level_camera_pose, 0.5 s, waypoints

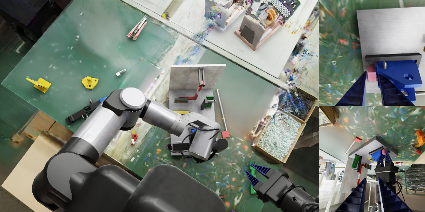R 318 922 37, -42 72 56, -71 12 -69, 27. L 162 1082 125, 2 100 0, -3 0 100, 27. Camera 1130, 0 96 28, 100 0 0
R579731259458572556429512431027 L541771281502600500497500600027

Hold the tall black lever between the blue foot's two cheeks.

R579731259458572556429512431029 L540761281502600500497500600028
